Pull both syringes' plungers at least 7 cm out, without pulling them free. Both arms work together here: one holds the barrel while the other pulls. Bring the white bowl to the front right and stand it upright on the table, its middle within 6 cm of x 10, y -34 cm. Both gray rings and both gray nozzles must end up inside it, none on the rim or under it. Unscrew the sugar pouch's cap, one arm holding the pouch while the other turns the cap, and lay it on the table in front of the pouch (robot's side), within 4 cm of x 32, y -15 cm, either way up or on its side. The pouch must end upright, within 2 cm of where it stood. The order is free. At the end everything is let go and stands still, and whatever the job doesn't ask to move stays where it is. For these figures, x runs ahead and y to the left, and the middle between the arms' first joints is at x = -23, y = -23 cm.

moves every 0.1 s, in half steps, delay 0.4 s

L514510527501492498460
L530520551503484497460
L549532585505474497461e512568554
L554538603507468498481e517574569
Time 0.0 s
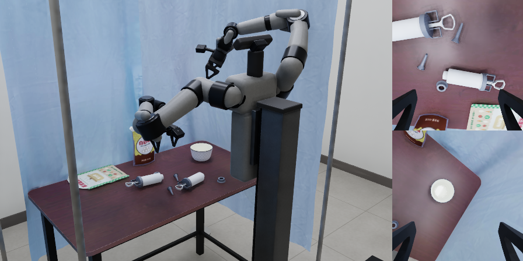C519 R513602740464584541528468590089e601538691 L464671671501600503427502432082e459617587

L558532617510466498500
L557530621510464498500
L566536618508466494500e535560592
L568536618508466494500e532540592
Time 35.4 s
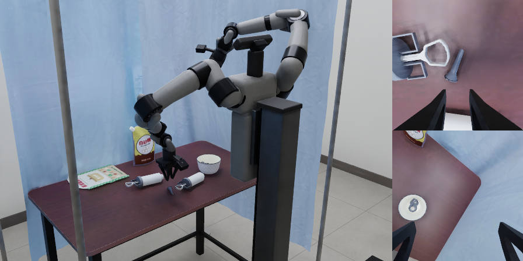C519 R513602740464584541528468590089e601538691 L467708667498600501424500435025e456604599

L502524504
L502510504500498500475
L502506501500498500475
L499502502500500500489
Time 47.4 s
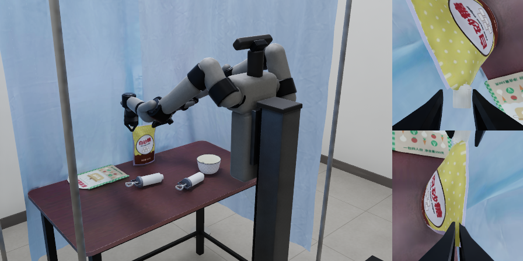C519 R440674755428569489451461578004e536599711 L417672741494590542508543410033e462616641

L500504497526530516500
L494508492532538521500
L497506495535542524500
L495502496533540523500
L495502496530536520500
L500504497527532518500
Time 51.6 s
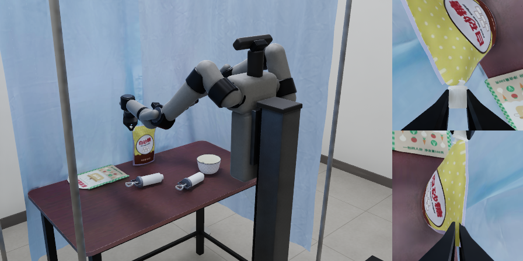C519 R440674755428569490451461578004e536599711 L416672740494590542507543410018e464624642

L488490493
L490490494
L491490495
L493492496
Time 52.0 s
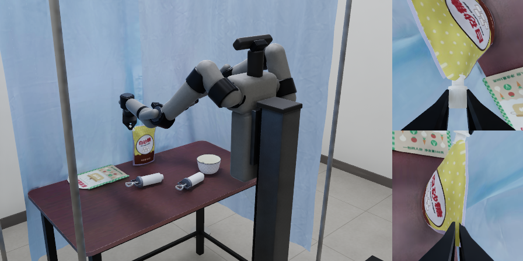C519 R440674755428569490451461578004e536599711 L416671740494591542508542410018e464623642

L494494495
L495496496
L495498496
L494498495
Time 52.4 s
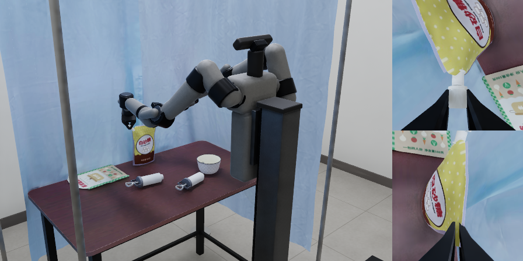C519 R440674755428569490451461578004e536599711 L415670739494591541509542410018e464622642

L495496496
L497498497
hold
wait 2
R500500500500500500531 L491500479499500502500
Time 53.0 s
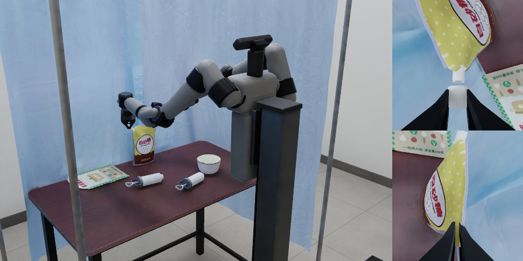C519 R440674755428569490451461578004e536599711 L414669739494591542509542410018e464622642

R500500500500500500531 L484498460
R523480504500500500519 L502514460494498508500
R546460507 L531536469487496512500
R579452527 L577562489481498516500
R602454549504508501500 L596576497476496519500
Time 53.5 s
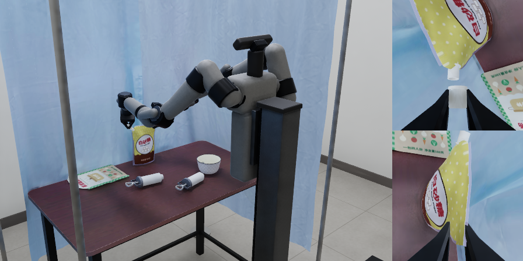C519 R441674755428569490451461578031e538597712 L412667736493591542508542410018e464624639

R609474542503506500500 L607580501475494521500
R596482526 L608574505476494522500
R565484516 L612570510478496523500
R541484511 L606570511479494522500
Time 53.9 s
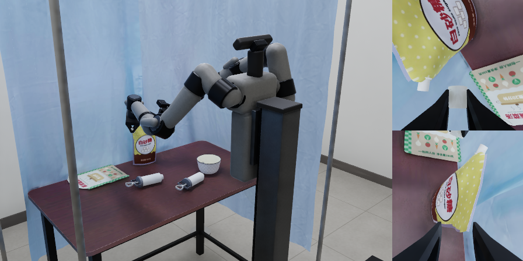C519 R453669753429569487449462577033e550589719 L424676732481594530506531405018e466632633

R513482506 L576576509480494520500e536512541
R502488501 L547582506482494519500e533502548
R496492502 L508572499486496517500
R496492499 L488550508493496512500
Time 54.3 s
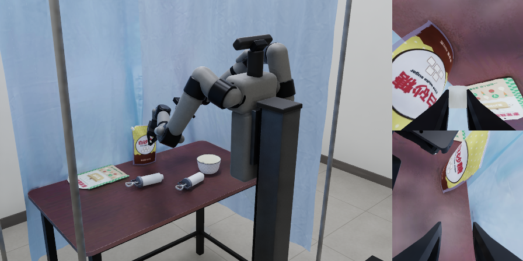C519 R469668757429570489450462578033e562583723 L445692733463592512506515401018e474640635

R496492499 L484544510495498509500
R494492500 L482540509496498507500
R497494500 L479532509499500507500
R499496502 L481528510
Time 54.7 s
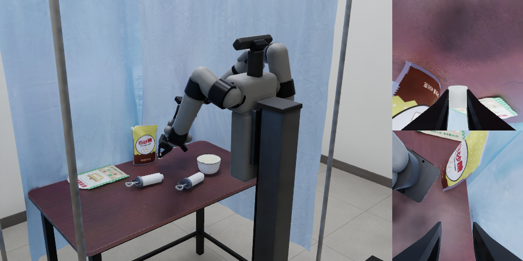C519 R470668757429570488450462578033e563582723 L450708731454589498508502400018e480642643

R499496502 L489520509
L495512509
L502504510502502501516
L502498510502502501516
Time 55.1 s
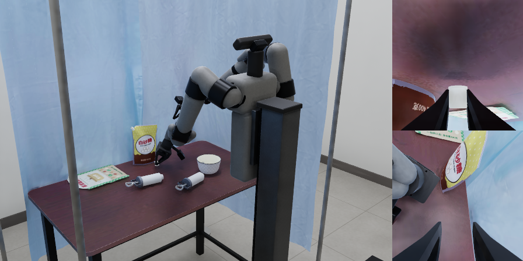C519 R469667757428569489450461578033e563582723 L445717731450587495509500400018e483641648

L501496508502502501510
L499498507
L500500506
L502498507
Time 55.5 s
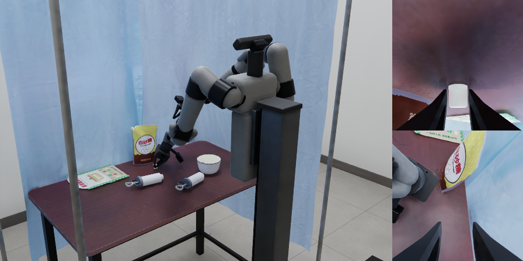C519 R469667757428569489450461578033e563582723 L444719731450587495510500400032e484640650

L503498505
hold
hold
hold
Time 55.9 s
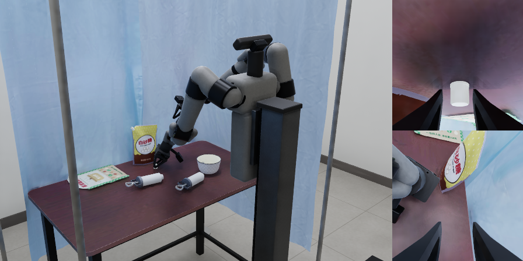C519 R469667757428569489450461578033e563582723 L444718732450586495509500400033e484640650

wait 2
L507484498
L514466496501498498500
L510464482502496494522
L499474467502494494522
L487486453501492493512
L488492448501492490500
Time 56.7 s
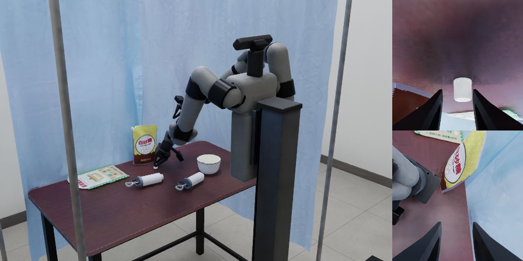C519 R469667757428569489450461578033e563582723 L446714733450586497508501400033e483641648

R496518473503502497505 L481486439505488488500
R494534445505504494505 L475480430507486485500
R491558411506504490500 L459482406511484481500e452488402
R484568392509504489500 L452484389511482478500e449478387
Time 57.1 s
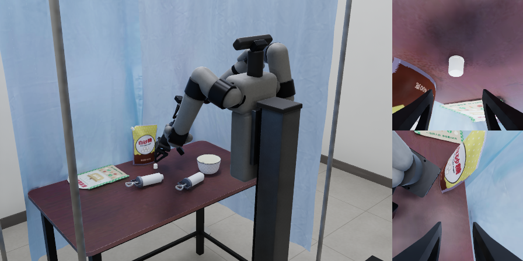C519 R469667757428569489450461578033e562581723 L446708728454589499511505401054e478642638

R483572381507504488500 L441488380512480476500
R483572381507504488500 L444492380515480476500
R486574383509504486500 L451502378515482476500
R491582377507504485500 L455512376513482475500
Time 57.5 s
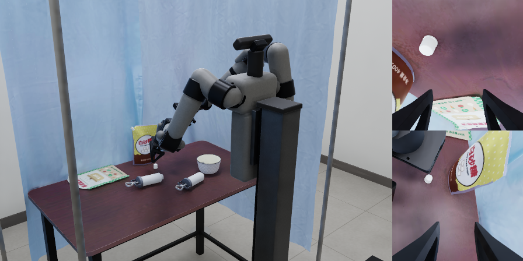C519 R468677743431572495452459577037e559582722 L440703713467594504522512403054e471641621

R489578376507504488500 L458516382512482473500
R488576378507504488500 L463518388513484475500
R491568393505502488500 L473518407511488478500
R491558409505502491500e466568472 L480520418507490482500
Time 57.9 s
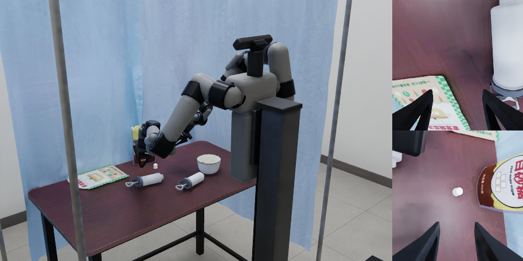C519 R465690720437578504452457577037e550587718 L428700691483597515539520410054e466636599

R496542442506504492500e481554482 L488516443506494487500
R495528459504502495500 L486516452501494490500
R494512485 L495508475500496494500
R497504497 L498502490
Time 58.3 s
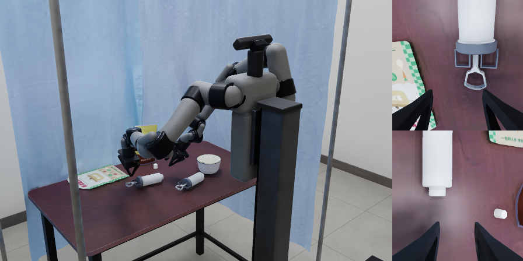C519 R463703698443582508450458576037e541599713 L422701675496597525550523417054e466630585

R506506508 L501502496
R504504508 L503502497
R502504507
R504504508
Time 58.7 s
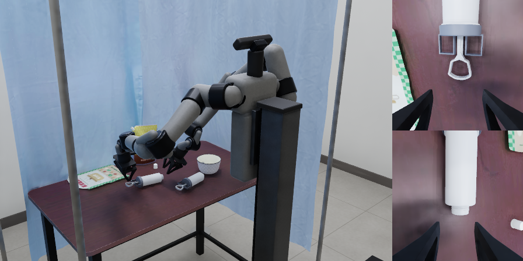C519 R461706692444582509451458576037e540606711 L419703669499597525553522418054e466629582

R503502503
hold
hold
hold
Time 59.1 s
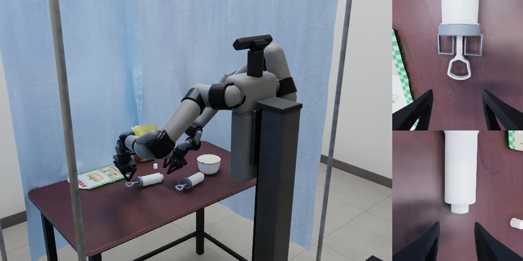C519 R461706692444582510450457576037e540606711 L420703669499597525554522418054e466628582

hold
R485518506 L499526504
R470536511 L498550512
R469540506 L503560515
R467528483493496502500 L503548521
R472520477493496502500 L497526519
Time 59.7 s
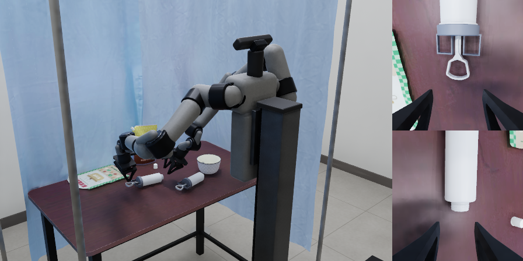C519 R461708695444582512451456575037e540608711 L419704668499597525554522418054e467630583

R479514485 L494512516
R486506488496498502463 L497504510502500501460
R489498488496498502463e504510501 L500502506500500500460
R492496488496498502476e505506504 L502500504500502500461
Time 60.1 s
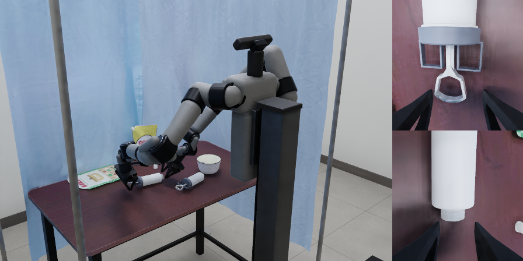C519 R457716697445583513451456575037e538613707 L420715670500597525555521419054e468635587

R493496489494500500476 L503502505500502500469
R495498491496500499476 L505502504500502500469
R495498491 L505504504500502500469
R495498491 L505502504
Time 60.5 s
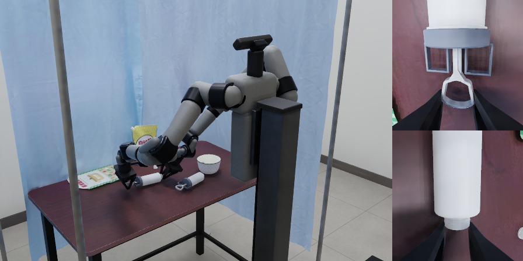C519 R456717697445582512451455575024e537615706 L419715671499597525555521419032e469636588

R496496492 L503502503
R495496493 L503500503
R496498492 L503500503
R496498492 L503500503
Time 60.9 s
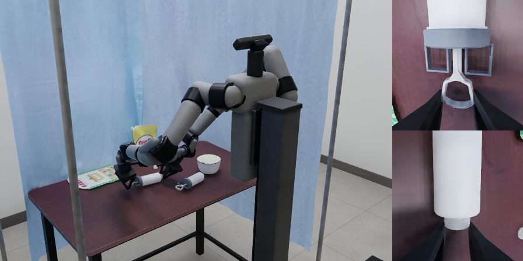C519 R456717697445583512450456575024e538615706 L419716671499597525554521419032e468636588

R497498495 L504500501
R497498495
R497498495
R498498496
R498498496
R498500496
R498500496
R497498497
L481498489
L458496475
L443496462
R507504511 L429494454
R511506517 L422494450497494503490
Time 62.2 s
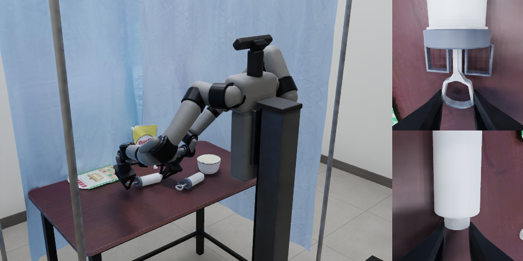C519 R456717696445583511450457575024e537615706 L418716670499597525554521418032e468635589

R508506515 L423494451499494502490
R507504514e512510507 L437494460499494502490
R507504511e514512509 L450494469497494503490
R508504512503502500528 L470498480497496503520
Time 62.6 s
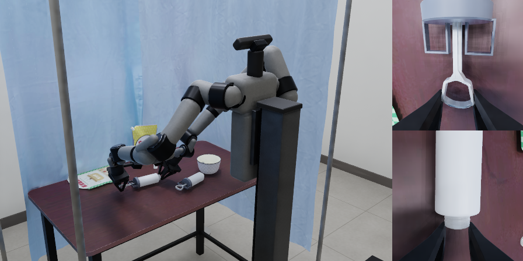C519 R454716694444583509450458575024e537615706 L409716664501597525552521417032e466634590

R506506508501502498528 L479500482497494503520
R503502505501500498524 L483498486499496502518
R500500500500500500506 L486498488
L483498489
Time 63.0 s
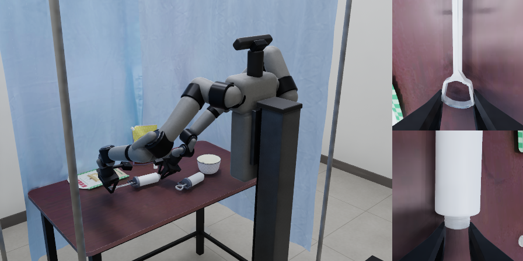C519 R454715694444582509450458576027e538616707 L402715660501597525553521418033e464632593

L485498490
R498498496 L488498493
L495500496
L495500496
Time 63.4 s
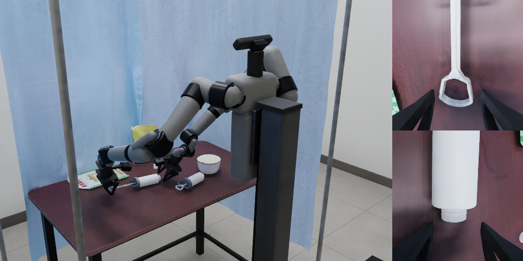C519 R455716696445583510450457576050e538616707 L401715659501597525553521418050e464632593

hold
hold
hold
hold
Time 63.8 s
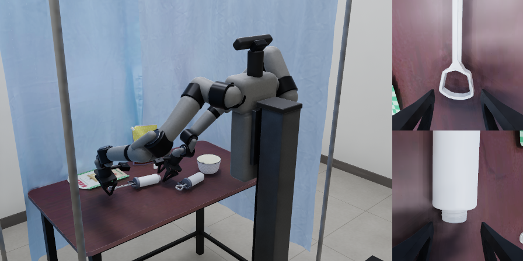C519 R455716695444583510450457576050e538616707 L400715658500597525554521418050e464632593

hold
R492500494500500500488 L505500504500498500493
R486500488500500500488 L509502508500498500493
R483502486500500500493 L512502513
R480498480 L517504511
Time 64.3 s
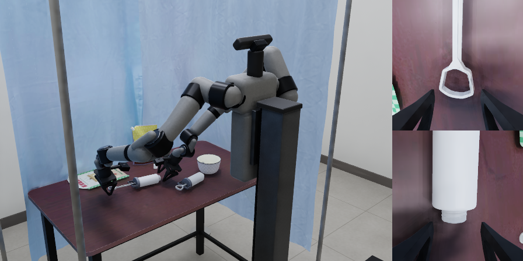C519 R455716695444583510450457576050e538617707 L400715658500597525554521418050e464632593

R486498486500498500461 L512504507500502500460
R495500493500498500461 L509504502500502500460
R497500500500500500475 L506504500498502499468
R499500502500500500476 L507504501498502499469
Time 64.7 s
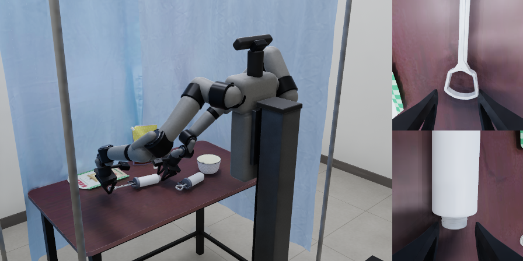C519 R453716694444582511451457576038e537617706 L400714660499597525555522419043e464632593

R498500499500500500476 L508504499498502499469
L508504499
L506502500
L506502500
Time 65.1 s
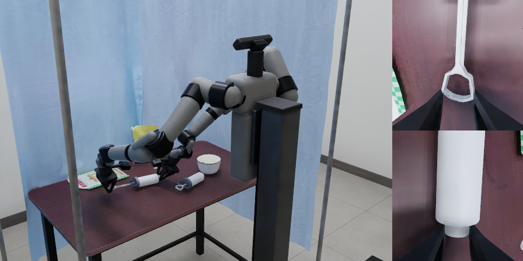C519 R452716693444582511451457576025e537618705 L401714660499597526554522419032e464632593

L506502500
L504502501
L503502500
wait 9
L491500492
L482500485
L474498484
R502500504 L472496484
R502502504 L479496490
L487498494
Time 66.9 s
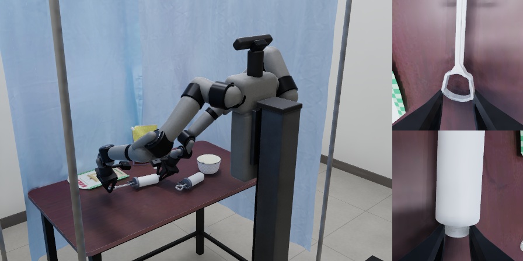C519 R452716692444582510451457576025e536618705 L400714660500597525553521418032e464632594

L490498497
R502500504 L490498497
L490498497
L490496497
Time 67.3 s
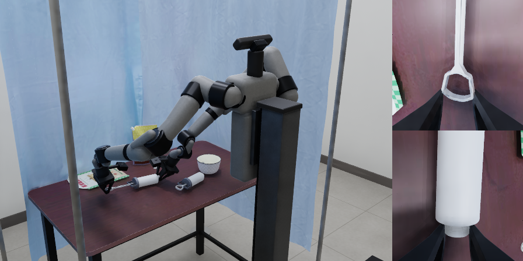C519 R452716692444582510450457576025e536618704 L398714658500597525553521418032e463632595

L491498498
L494500498
L496500499
hold
hold
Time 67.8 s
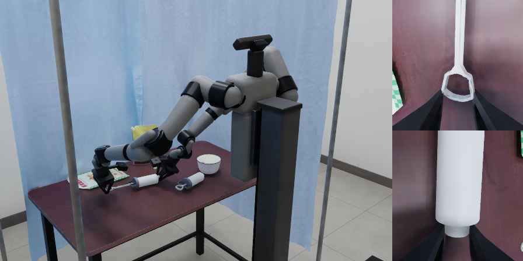C519 R452716692444582510450457576025e536618704 L398714658500597525553521418032e463632595

L496500499
L493500496
L493498496
L493498496
L491498495
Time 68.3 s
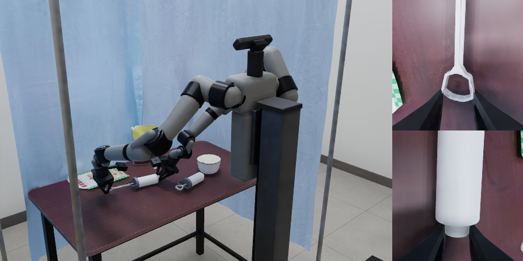C519 R452716692444582510450457576025e536618704 L397714657500597525553521418032e463632596

L491498495
L494498498
L494498498
L496498499
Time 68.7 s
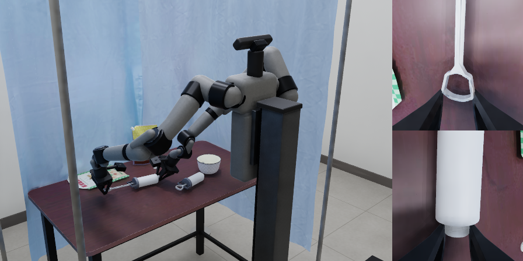C519 R452716692444582510450457575025e536618704 L396715656500597525554521418032e463631596

L494496498
L496496499
L496496499
hold
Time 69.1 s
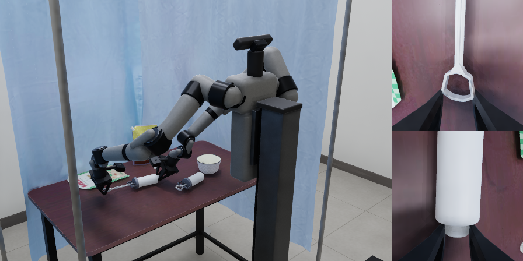C519 R452716692444582510450457575025e536618704 L396715656500597525553521418032e463631597

R500500500500500500528 L498498499500500500520
R500500500500500500528 L498498499500498500520
R500500500500500500524 L497498500500498500517
R500500500500500500505 L500496506
L503498505
L503498505
hold
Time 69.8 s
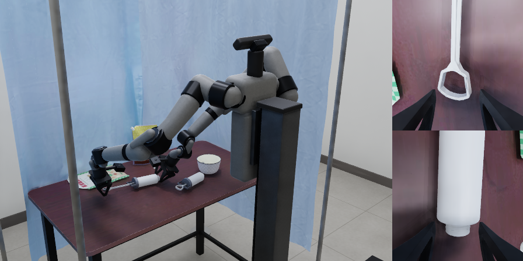C519 R452716692444582510450457576050e536618704 L395715656499597525554521419050e463631597

R504496501 L505478497
R510494503 L512458492503500497500
R512492505 L536458486505498491505
R512490507 L561470481506494484505
R513490506 L601494486508494475500
